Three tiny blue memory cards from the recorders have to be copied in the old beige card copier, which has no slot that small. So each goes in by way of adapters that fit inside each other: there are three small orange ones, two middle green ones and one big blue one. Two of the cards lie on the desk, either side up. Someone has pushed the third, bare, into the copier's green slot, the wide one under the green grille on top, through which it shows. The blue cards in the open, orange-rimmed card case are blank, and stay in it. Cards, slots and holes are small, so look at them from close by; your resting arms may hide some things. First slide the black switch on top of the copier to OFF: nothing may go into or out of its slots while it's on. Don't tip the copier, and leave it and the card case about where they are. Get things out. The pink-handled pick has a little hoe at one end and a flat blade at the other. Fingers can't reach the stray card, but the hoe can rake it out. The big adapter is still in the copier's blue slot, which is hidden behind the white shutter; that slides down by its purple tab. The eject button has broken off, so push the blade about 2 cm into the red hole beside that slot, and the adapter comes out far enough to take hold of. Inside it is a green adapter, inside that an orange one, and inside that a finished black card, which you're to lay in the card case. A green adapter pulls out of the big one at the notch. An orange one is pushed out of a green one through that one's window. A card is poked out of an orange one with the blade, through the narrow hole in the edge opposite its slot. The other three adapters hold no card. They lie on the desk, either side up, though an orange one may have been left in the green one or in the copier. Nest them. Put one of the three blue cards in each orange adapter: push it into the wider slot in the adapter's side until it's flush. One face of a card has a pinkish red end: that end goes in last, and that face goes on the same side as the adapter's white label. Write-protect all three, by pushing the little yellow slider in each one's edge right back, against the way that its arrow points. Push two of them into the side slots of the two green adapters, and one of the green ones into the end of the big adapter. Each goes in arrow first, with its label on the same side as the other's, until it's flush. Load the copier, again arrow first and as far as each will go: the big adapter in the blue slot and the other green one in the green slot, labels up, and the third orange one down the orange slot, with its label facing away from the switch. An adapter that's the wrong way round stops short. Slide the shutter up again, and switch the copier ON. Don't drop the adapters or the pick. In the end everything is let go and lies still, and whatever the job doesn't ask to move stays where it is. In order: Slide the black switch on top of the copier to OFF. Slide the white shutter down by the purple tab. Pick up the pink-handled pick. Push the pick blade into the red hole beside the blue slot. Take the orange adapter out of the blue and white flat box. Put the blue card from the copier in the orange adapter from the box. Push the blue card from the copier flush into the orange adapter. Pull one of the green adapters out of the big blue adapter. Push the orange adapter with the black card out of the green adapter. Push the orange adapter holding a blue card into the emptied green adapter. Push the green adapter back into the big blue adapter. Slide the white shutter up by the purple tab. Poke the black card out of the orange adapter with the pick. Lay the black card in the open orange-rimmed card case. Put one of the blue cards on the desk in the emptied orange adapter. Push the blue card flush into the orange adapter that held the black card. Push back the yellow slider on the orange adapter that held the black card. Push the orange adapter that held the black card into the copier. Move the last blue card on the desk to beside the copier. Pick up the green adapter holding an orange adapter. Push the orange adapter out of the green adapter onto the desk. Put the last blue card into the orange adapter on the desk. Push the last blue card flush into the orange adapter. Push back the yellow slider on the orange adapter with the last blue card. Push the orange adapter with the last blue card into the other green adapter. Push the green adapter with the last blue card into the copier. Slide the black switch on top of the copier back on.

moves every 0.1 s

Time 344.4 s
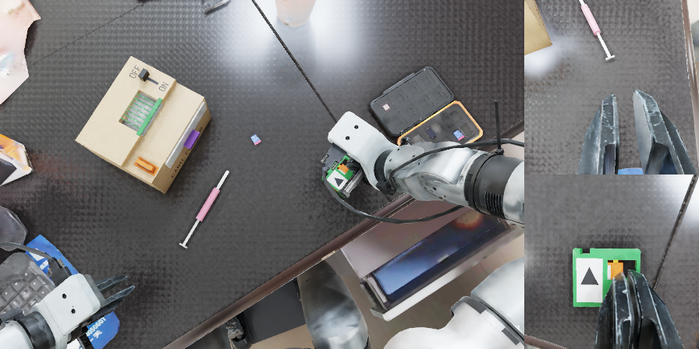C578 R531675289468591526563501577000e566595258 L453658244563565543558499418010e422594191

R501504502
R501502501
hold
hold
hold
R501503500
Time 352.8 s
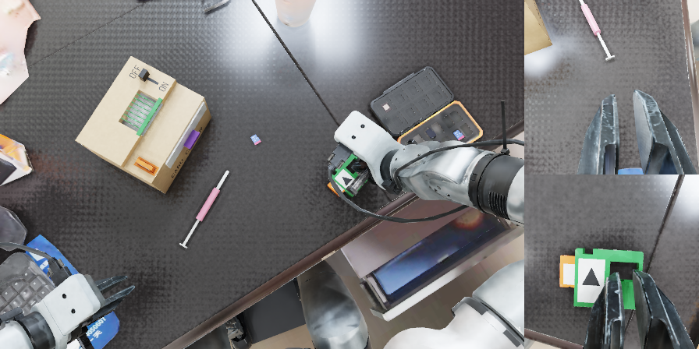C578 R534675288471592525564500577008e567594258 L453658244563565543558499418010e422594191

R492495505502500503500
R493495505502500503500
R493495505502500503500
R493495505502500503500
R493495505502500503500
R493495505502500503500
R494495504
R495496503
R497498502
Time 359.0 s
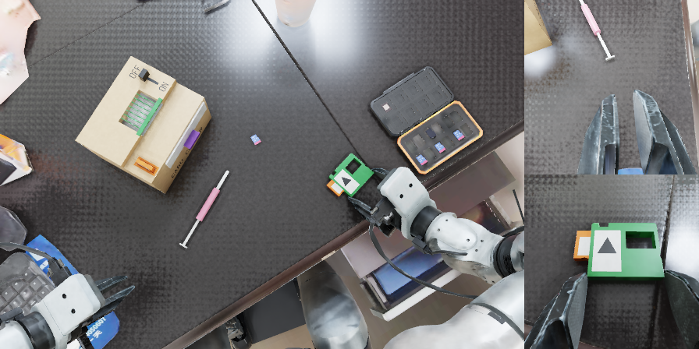C578 R537678281440557556568500573053e572610250 L453658244563565543558499418010e422594191

R501502500499501500460
R501499500
R501496501
R501496500
R500498500
hold
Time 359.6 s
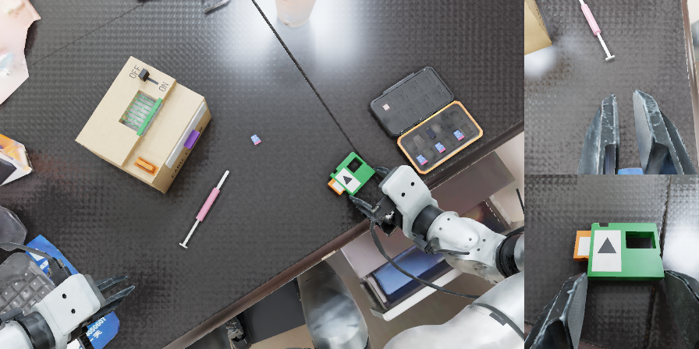C578 R537677282440558556569501572053e572609250 L453658244563565543558499418010e422594191

hold
hold
R501494500 L503498505502499501528
R501486500 L505495511503499501528
R489476503501500502490 L512491524506498503517
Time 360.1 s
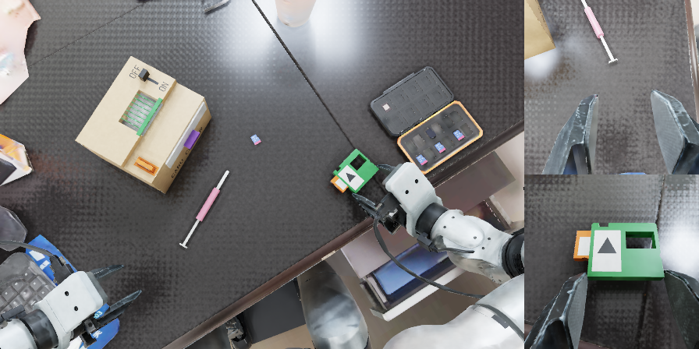C578 R537673283441558557570500572053e572606250 L454657246561565545559502419036e422595192

R476472503502499504490 L517487534508497504500
R456472508505499508490 L523482545510495505500
R443474512506498510490 L526480552512494506500
R433475516508498512490 L528478556513493507500
R432474517509498512490 L527477557513492507500
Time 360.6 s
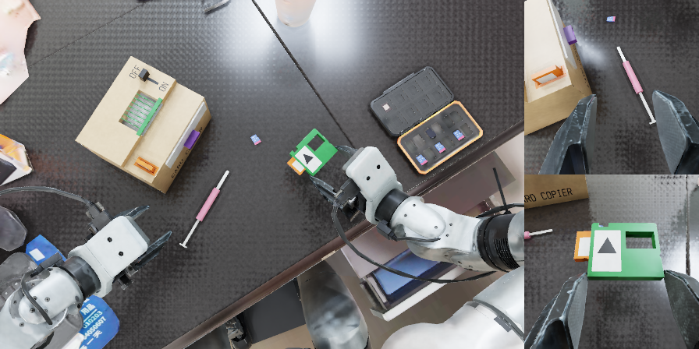C578 R517662288434545560569503573053e569604254 L465650267552561559563520425037e421597204

R432474517509498512490 L524477556513492507500
R434472519510498512490 L523477555513492507500
R441474517509499511490 L516483548511493506500
R449476517508500510490 L512488542509494505500
R464480516506501507490 L506495531506496503500
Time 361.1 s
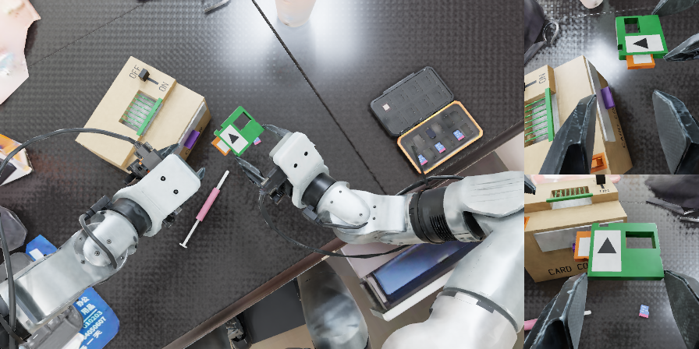C578 R492654293427528562566504575053e560611262 L475646286543557570565534432037e425600222

R474484513505501505490 L506497524505498502500
R486488509503501503490 L501496516504498501500
R491491505502500503490 L501494510503499500500
R495491504502501503490 L499492506503499500500
R495491504502500503490 L501492505503500500500
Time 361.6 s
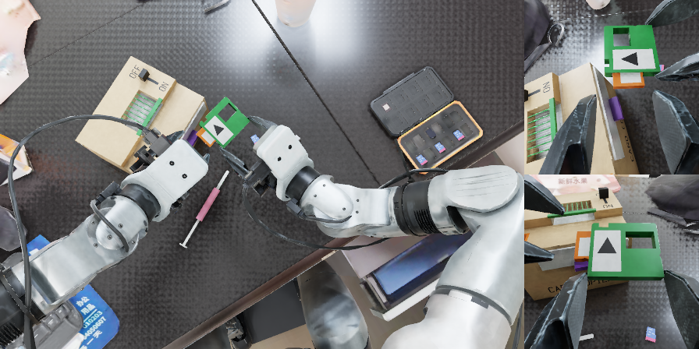C578 R488652295427526564566503575053e557612264 L475647290541556572566536434037e427601226

R494491503501500503490 L501492505503500500500
R494492502501500503490 L501493505503500500500
R494492502501500503490 L501493505
R494491502501500503490 L501492505
R494491502501500503490 L501492505503501500500
R494491502501500503490 L501492505503501500500
R494491502501500503490 L501492505503500500500
R494492502501499503490 L501491505504500500500
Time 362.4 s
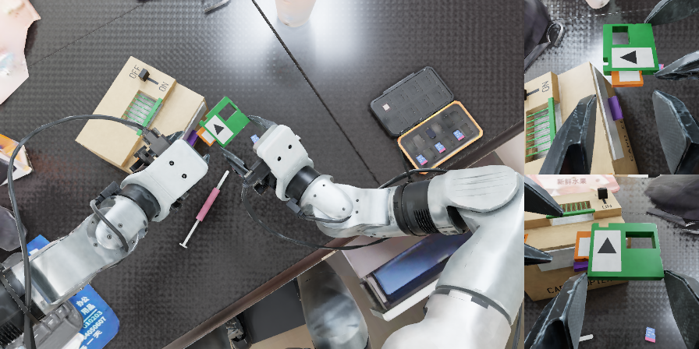C578 R488652295427525564567504574053e557612264 L475647290541557572566535434037e427601226

R494492502501499503490 L501491505503500500500
R495493502 L502492504503501500500
R496494502 L502492504503501500500
R496494502 L501492505503501500500
R496494502 L501492505503500500500
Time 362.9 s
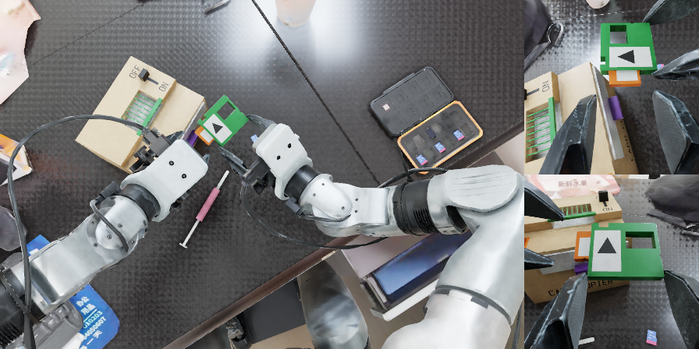C578 R488652296427525564567504575053e557612264 L475647290541557571566535434037e427601226

R496494502 L501491505504500500500
R496494502 L501491505504500500500
R496494502 L501492505503500500500
R497496501 L502491505503501500500
R498497501 L502491505503501500500
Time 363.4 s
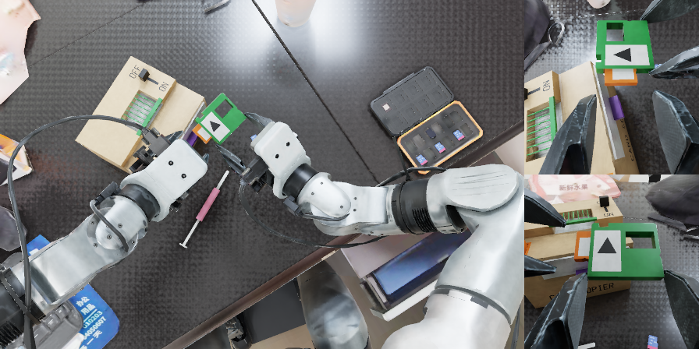C578 R487650296427524564566504575053e556612264 L475647290541557572567535434037e427601226

R499498500 L502491505503501500500
L502491505504500500500
L501491505504500500500
L501492504503500500500
L501494503
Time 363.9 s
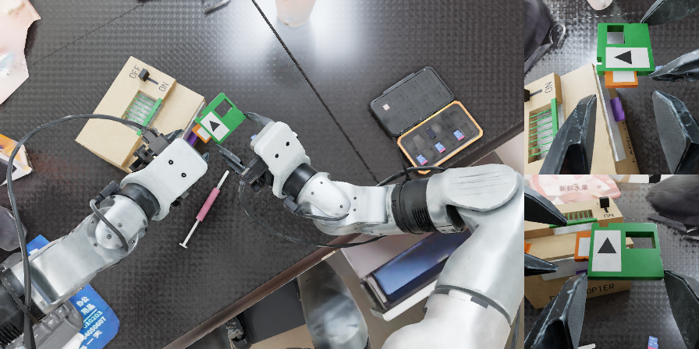C578 R487650296427524564566504575053e556612264 L475646290541556572567536435037e427602226

L501494503
L502498506504500500500
L504502509505500499500
L505502511505500499500
L504500511504500500500
L502498508503500500500
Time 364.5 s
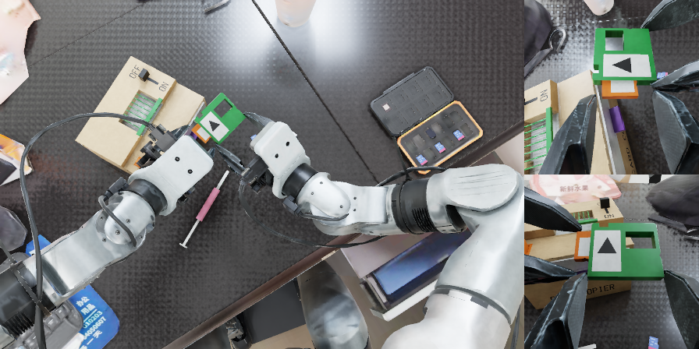C578 R487650296427523564566505575053e556612264 L477648292542553574567536436037e428604228

L501498505
L500497503
L501497503
L501497502
L501497502
L501496502
L500497502
L500496502
L500496502
L500496502
L500496502
L501496502
L501497502
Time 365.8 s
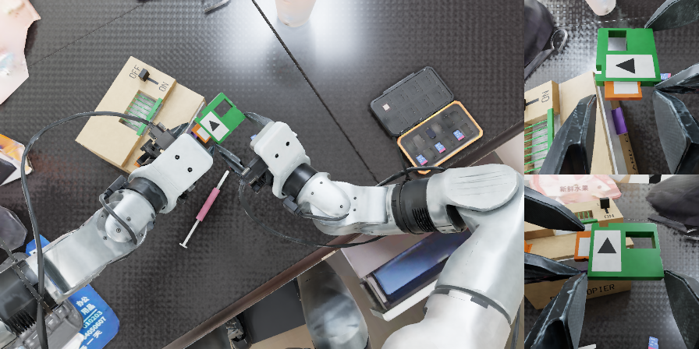C578 R487650296427523564566505575053e556612264 L477648293541553574568537436037e428604228

L501497502
L501497502
L501497502
L501497502
L501497502
L501497501
L501498501
L500498501
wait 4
L500499501501500500462
L500499500501500500462
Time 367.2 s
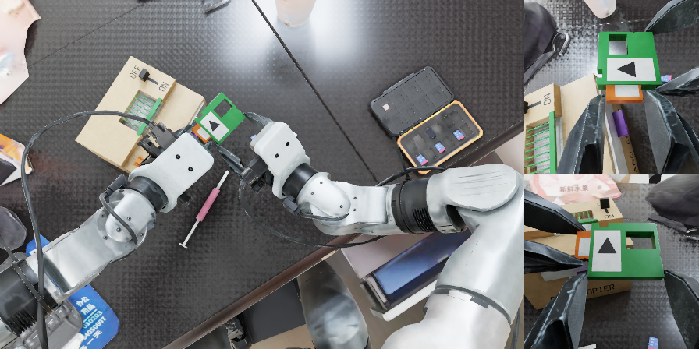C578 R487650296427523564566505575053e556612264 L477648293542552575567538436025e428604228

L500499500500500500475
L500500500500500500476
L500500500500499500476
hold
hold
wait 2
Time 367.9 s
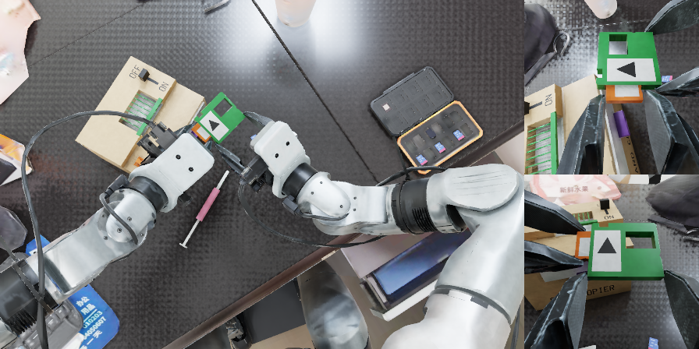C578 R487650296427523564566505575053e556612264 L477648293541552575567538437025e428604228

L496500497
L493500493
L490500490
L490500488
R502502501 L489501488
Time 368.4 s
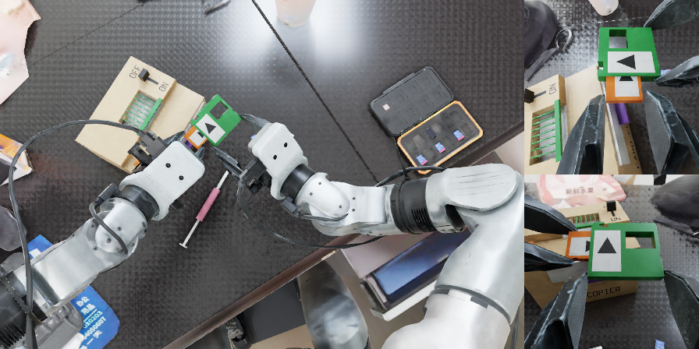C578 R486649295425523562565506576053e556612264 L474647290541551575568538437025e426603224

R504503503 L489501487
R503503502 L489500487
R501502500 L490499487
L496501490
L501504492499503500490
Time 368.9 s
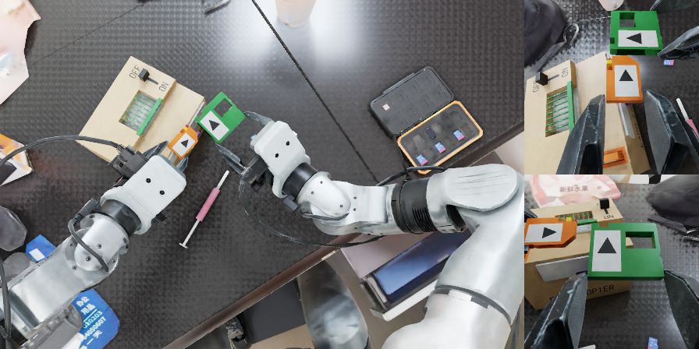C578 R487650296427523564566504575053e556612264 L470645287540550577568539438025e423602219

L503506495
L502505495
L501506496
L501506496
L501506496
L501506496
L501506496
L501505496
L501505496
L501506496
L500506496
L500506496
L500505497
L500505497
L500505497
L500505497
L500505497
L500505497
L500505497
L500505497
L500505497
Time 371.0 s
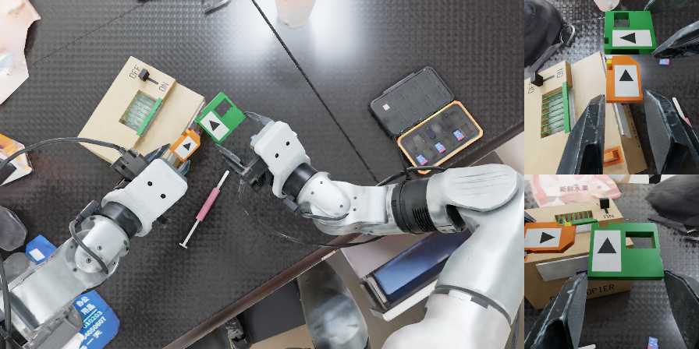C578 R487650296427523564566504575053e556612264 L470646286541551576567539437025e423602219

L500503498
L500502499
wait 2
R500493500
R500486500
R514493502498503497490
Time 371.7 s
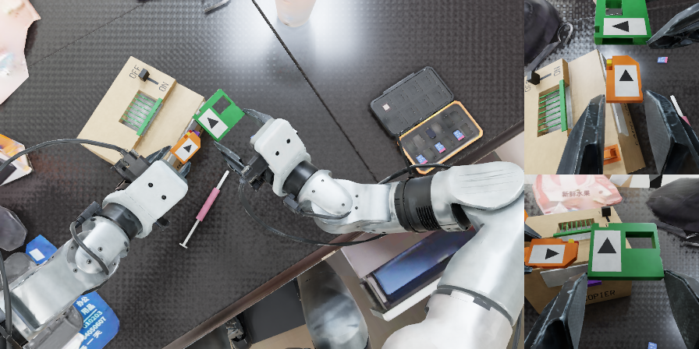C578 R487647296426523564566504575053e558610264 L470646286542551575567538437025e423602219

R527504505495506494490
R544521509491509491490
R552534509488510489490
R558542510488511489490
R560542513489511489490
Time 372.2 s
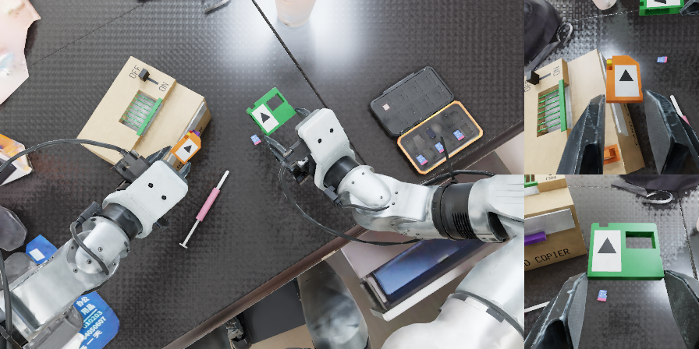C578 R507657300440541569576504565053e564606260 L470646286542551575567538437025e423602219

R560540513489511489490
R560539514489511488490
R551535511491510490490
R544533508492508491490
R528527505495505494490
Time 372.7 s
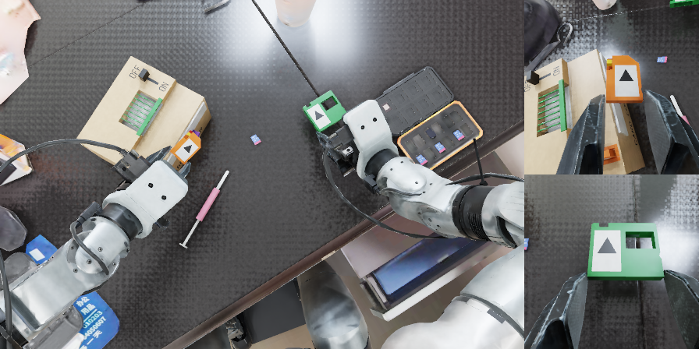C578 R526671305454556569584502554053e566607258 L470646286542551575567538437024e423602219

R516523502497503496490
R510515500499502497490
R509507501
R507503501
R506503500
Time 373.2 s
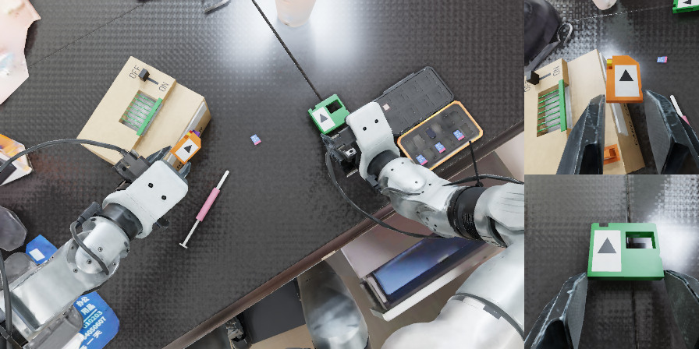C578 R528675305456558569585501553053e565610258 L470646286542551575567538437024e423602219

R506503500
R506503500
R506503500
R506503500
R506503500
R506503500
R505503499
R505503499
R505503499
R505503499
R504502499
R504502499
R504502499
R504502500
R504502500
R504502500
R504502499
R504502499
R504502499
R504502500
R504502500
R504502500
R503502500
R503504500
R503506499
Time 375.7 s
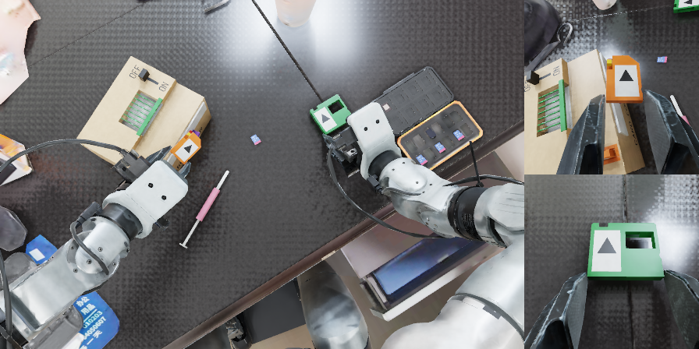C578 R529676305457558569585500553053e565610258 L470646286542551575567538437024e423602219

R503507499
R503507500
R502505501
R502503501
R503501500500500500514
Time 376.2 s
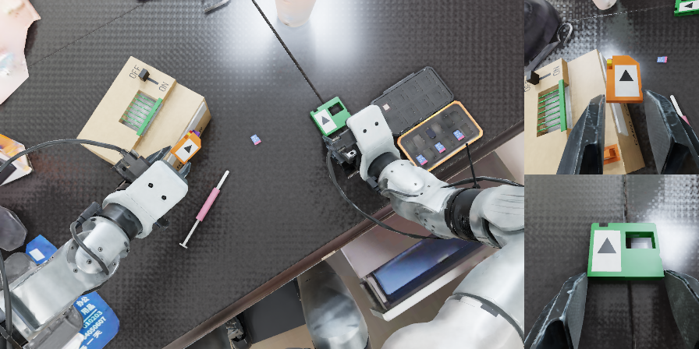C578 R529678305457558569585500553054e565612258 L470646286542551575567538437024e423602219

R502501500500500500510
R502501500500501500508
R502501501
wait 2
R501494500
R502487500
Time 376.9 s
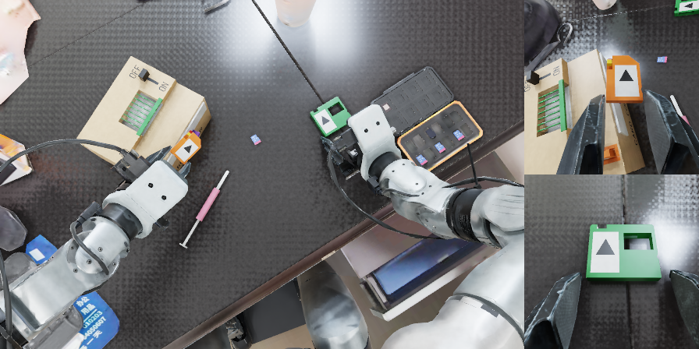C578 R529676305457558570585500552063e565611258 L470646286542551575567538437024e423602219

R494478498499500500460
R486474496499499500460
R464484492500499501472
R446497489501499501492
R433504487502499501500
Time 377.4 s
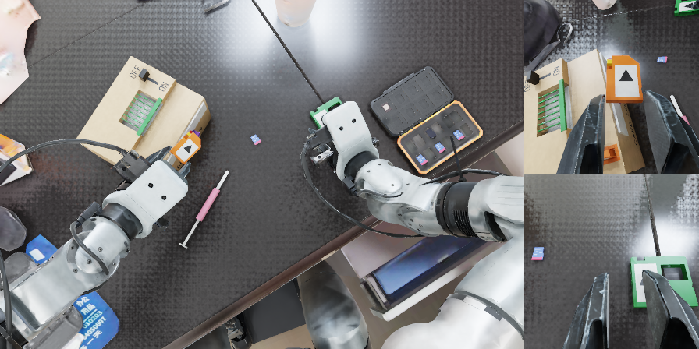C578 R516670303457557570586502552022e563608260 L470646286542551575567538437024e423602219

R435502490503500500500
R444502492503500500500
R452503495504500500500
R474507500504501500500
R487510502503500500500
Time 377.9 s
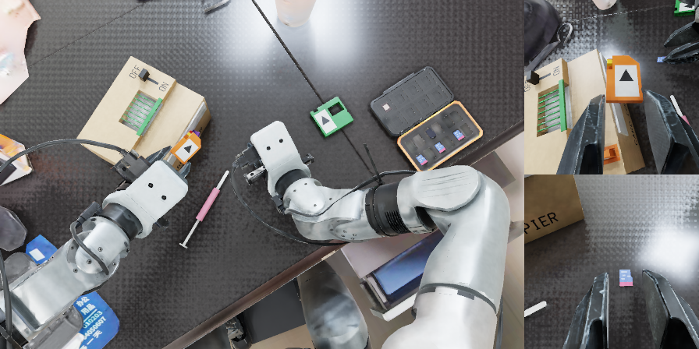C578 R496674299457555571586501551022e550618265 L470646286542551575567538437024e423602219

R498506504
R496500502
R496497501
R495497500
R495497500
R495497500
R495497500
R495497500
R496497500
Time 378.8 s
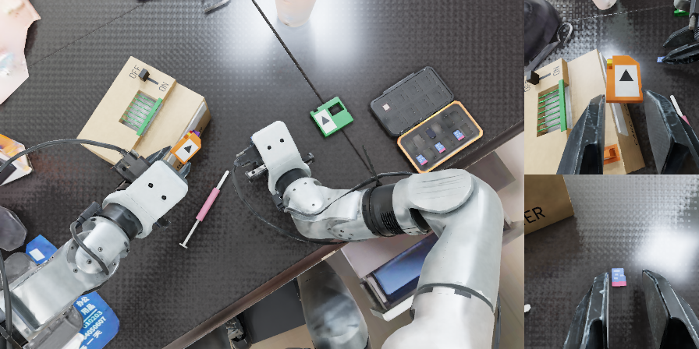C578 R496675300459555573587500550022e550619264 L470646286542551575567538437024e423602219

R496497500
R496497500
R497498500
R497498500
R497498500
R498498500
R497498500
R498498500
R498498500
R498498500
R499499500
R499499500
R498498500
R499499500
R499499500
R498498500
R500503498
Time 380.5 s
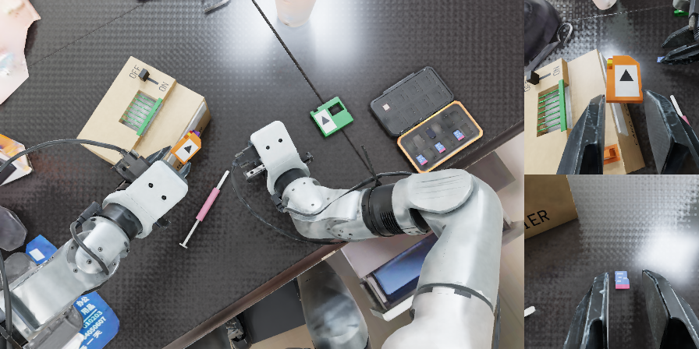C578 R496675300458554573586500550022e549620264 L470646286542551575567538437024e423602219

R501507496500498500500
R501510497
R500509498
R499506499
R500502500
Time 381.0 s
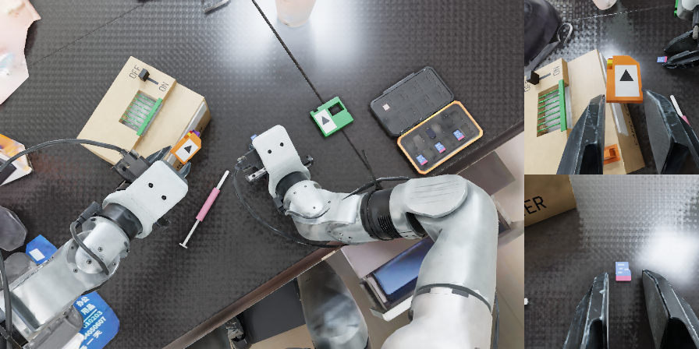C578 R496678300457554572586500551022e549622263 L470646286542551575567538437024e423602219

R500502499
R500502498
R500502498
R500502498
R500502498
R500502498
R500502498
R500502498
R500502498
R500502498
R500501498
R500501498
R501501498
R500501498
R500501498
hold
hold
R501501499
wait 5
R500501499500500500477
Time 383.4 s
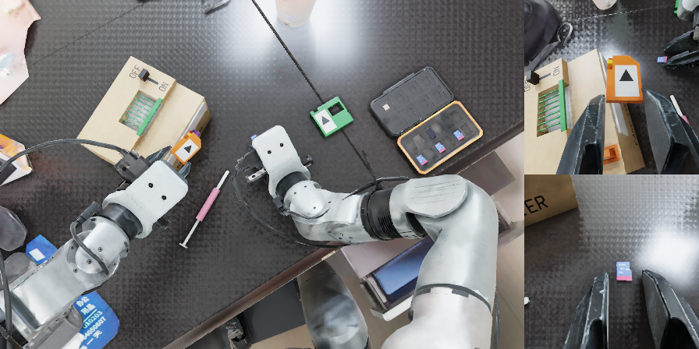C578 R496678300456554572586500552016e549622263 L470646286542551575567538437025e423602219

R500501499500500500477
R499501499500500500490
R499501499500500500491
R499501499500500500491
R499501499500500500491
R499498499
R500495499
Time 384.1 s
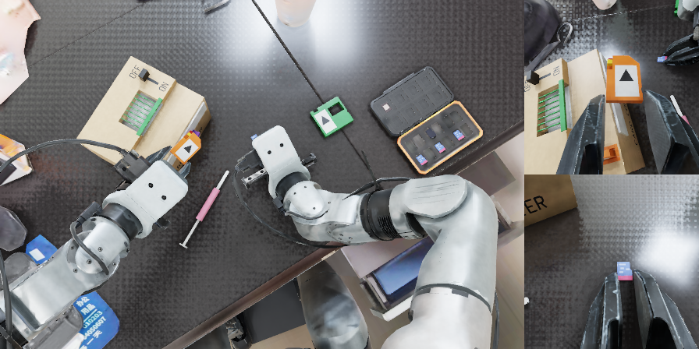C578 R496678299456554572586500552009e549622263 L470646286542551575567538437025e423602219

R500495499
R500496501
R499496503
R499496504
R499496504
R499496504
R499496504
R500496504
R500496504
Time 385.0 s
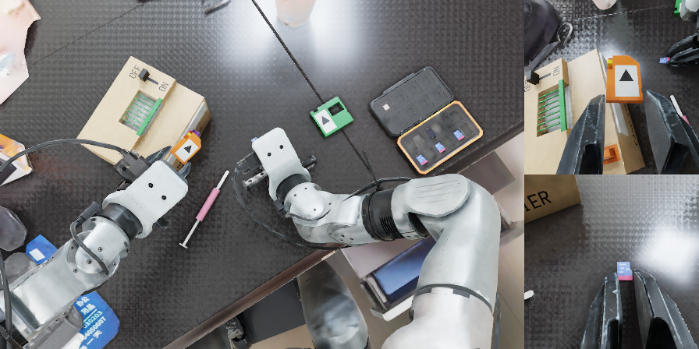C578 R496678299456555571585500552010e550621263 L470646286542551575567538437025e423602219

R500496503
R500496503
R499496503
R499496503
R499496503
R499496503
R499496503
R499496503
R499497502
R500498501
R500498501
R499498501
hold
R499498501
hold
R499498501
R499492501 L501494499
R499486501 L503489499499500499490
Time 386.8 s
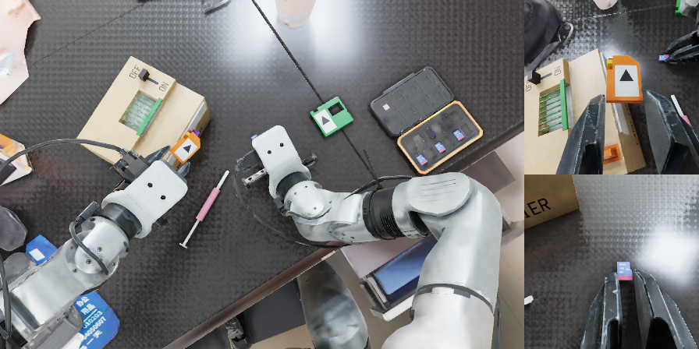C578 R496677299456554572585500552010e550621264 L470646286541551575567539437025e423602219

R504485488500495501491 L513502496496499496490
R509488474499489500491 L524518494494499492490
R514493457500482500491 L533535492491499488490
R515498446499477501491 L536542492490498486490
R513500446499478502491 L537547491490497485490
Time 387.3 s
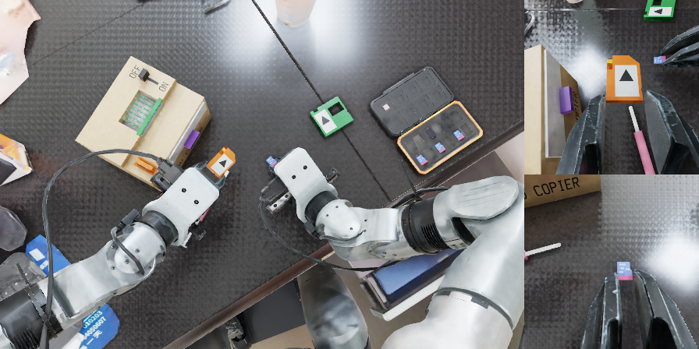C578 R503672287444554563574498567010e559615261 L483658282549553569572520434025e427611224

R511500452499480502491 L536548491490497485490
R505505467499486502491 L531542493492498488490
R503510480499492501491 L527535495494499490490
R501509490499496500491 L516526497497500494490
R502506494 L509520498498500497490
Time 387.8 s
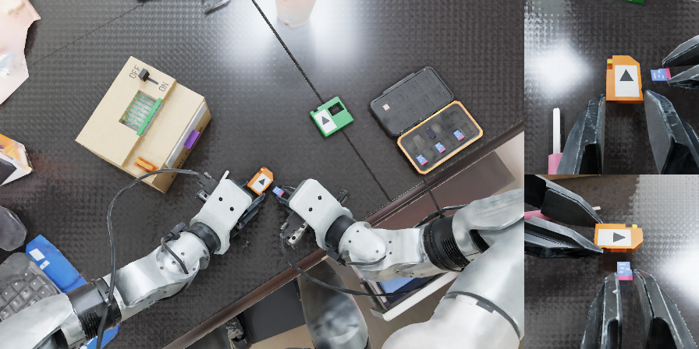C578 R505674277434553554563500577010e563614258 L495674279555552565576500435025e435626227

R502503496 L503510499
R502503496 L503504498
R502503496 L503501497
R502503496 L503501497
R502503496 L503500497
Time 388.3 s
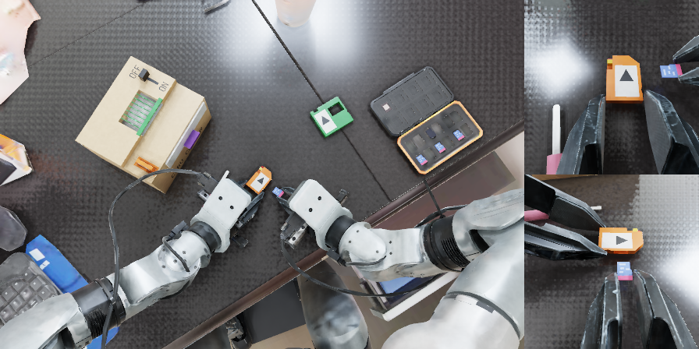C578 R505674277434553554563500578010e563614258 L494676280554553565577500436025e436627227

R502503496 L504500496
R502502497 L504500496
R501502498 L504500496
L504500496
L504500496
L504500497
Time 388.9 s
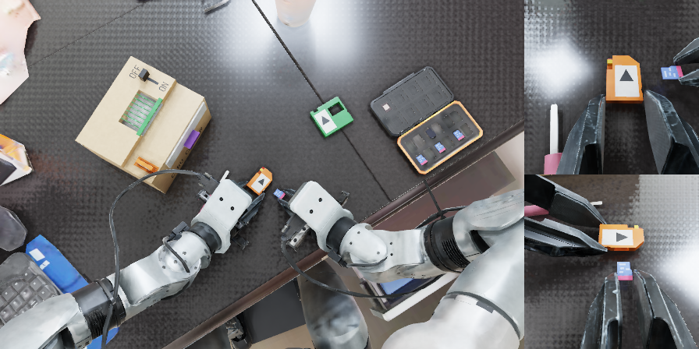C578 R505674277434554553563500578010e563615258 L495676280555553565576500436025e436627227

L503500498
L502500499
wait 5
R498501502500501500491
R496501503
R495502505500502501491
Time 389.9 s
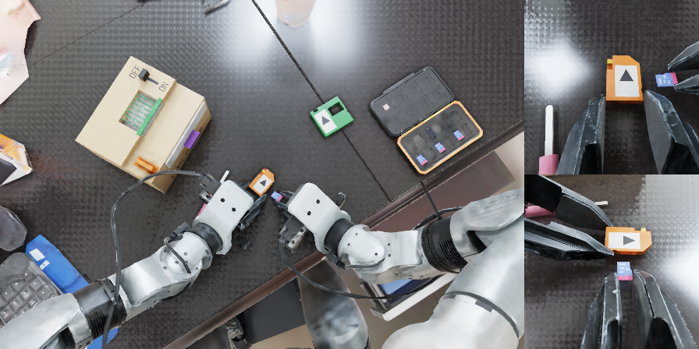C578 R504675276433553552562501578010e563615258 L495676279555553565576500435025e436627227

R496502507500503500491
R498501507500503500491
R500500505
R501500504
R501500504
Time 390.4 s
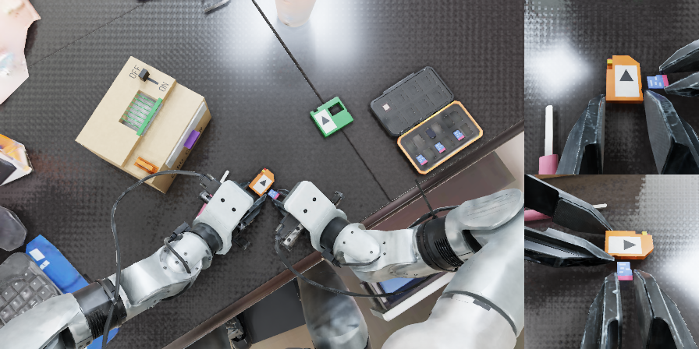C578 R503675277434553553563501578010e562616258 L495676279555553565576500435025e436627227

R501500504
R501500503
R500499503
R500499503
R500499503
R500499503
R500499503
R500499503
hold
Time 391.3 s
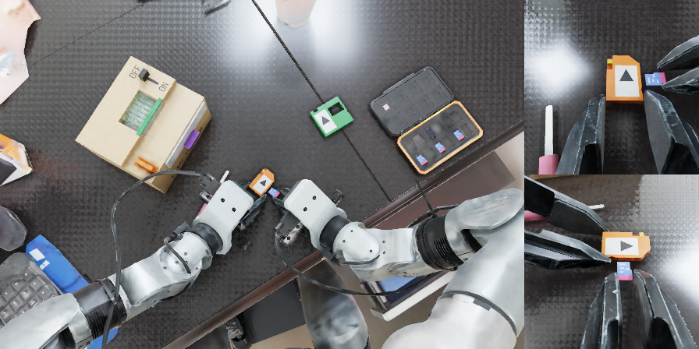C578 R503675277434553553564501577010e562616258 L495676279555553565576500435025e436627227

hold
hold
hold
R501500501
R501500501
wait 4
R499500502
R497500503
R496501503
R495501502
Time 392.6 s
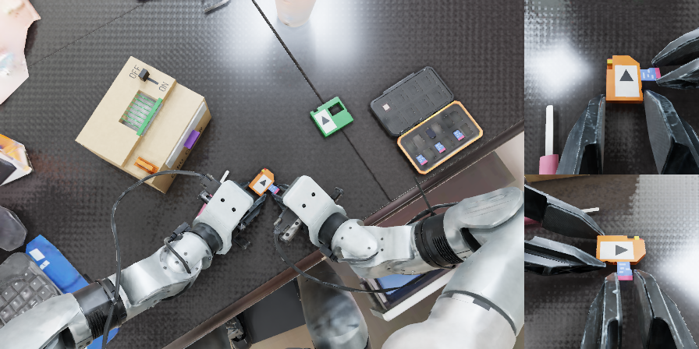C578 R503675279435554554565501576010e561616259 L495676279555552565576500435025e436627227

R495501503
R495500504
R496500503
R498500502
hold
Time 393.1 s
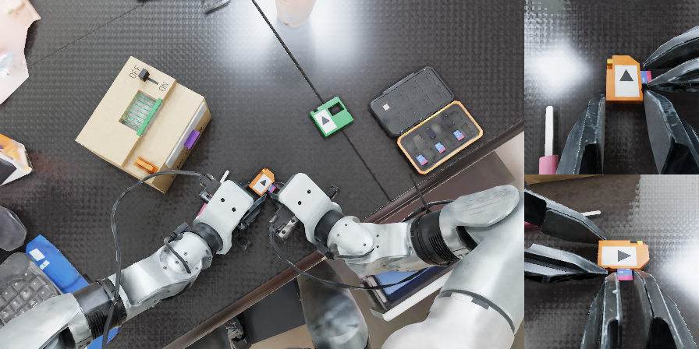C578 R501675280435554554564501577010e561616259 L495676279556552565576500435025e436627227

hold
hold
R499500500500500500514
R499500500500500500507
hold
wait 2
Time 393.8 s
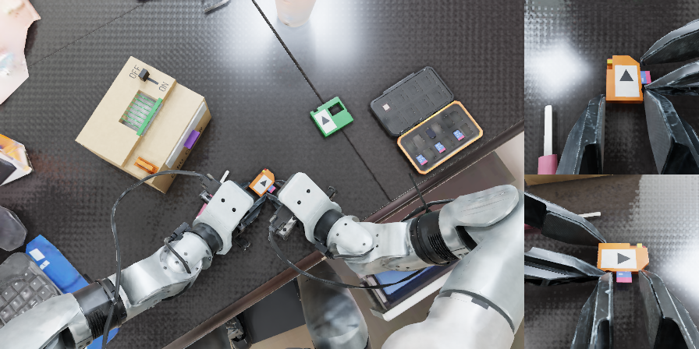C578 R501675280435553554564501577017e560616259 L495676279556553564576500435025e436627227

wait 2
R506499495
R512497490
R515496485
R514495483
R508496487
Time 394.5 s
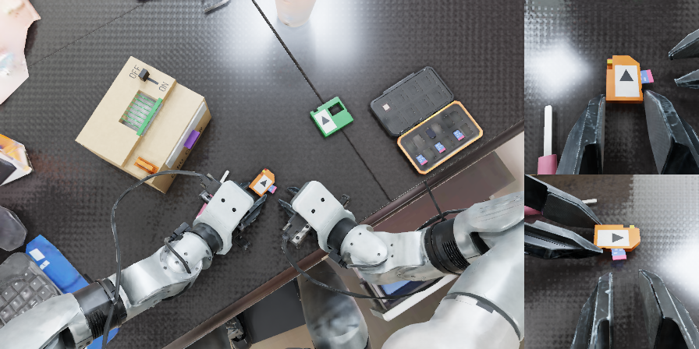C578 R506675277436554555565500576017e564615257 L495676279556553564576500435025e436627227

R503498492
R500499495
R500500495
R500500495
R500500495
R500501495
R500501496
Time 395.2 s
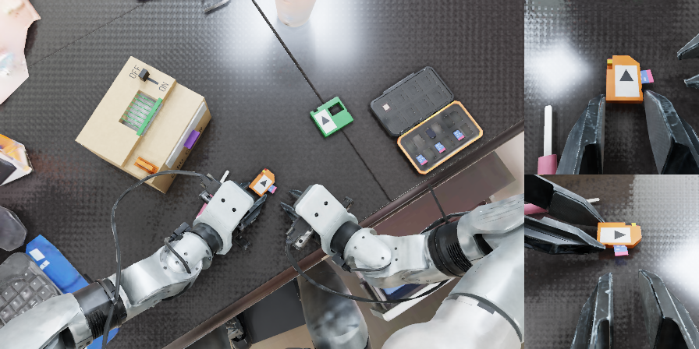C578 R507674276436554555565501576017e564614257 L495676279556553564576500435025e436627227

R500500497
R500500497
R500500497
R500500497
R500500498
R500500498
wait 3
L500502500
L500505500
L501505499500500500522
L503503498500500501522
L502501498501500501519
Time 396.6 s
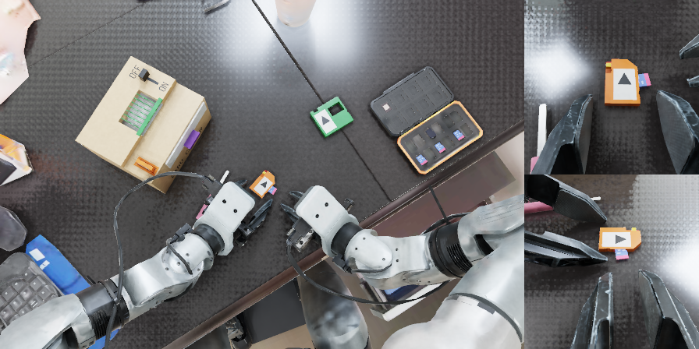C578 R507674275435554554565501576017e564614257 L496677279556552565576499435044e437628227

L502501498
L503500501500500501500
L506499505499500501500
L506500506
L503501508498499501500
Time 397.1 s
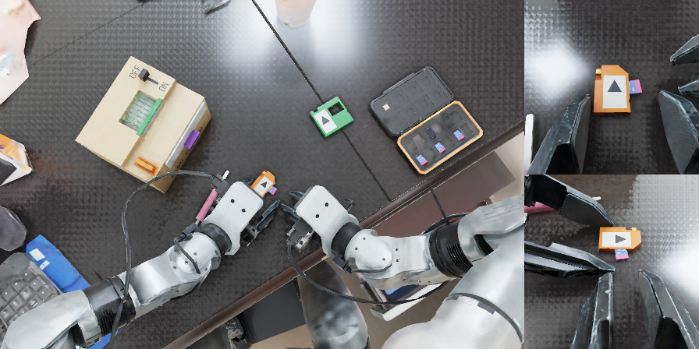C578 R507674275435554554565501576017e564614257 L498677279556553564575500434046e438629228

L499500507
L499499505
L499499503
L499499503
L499499503
L499499503
L499499503
L499499502
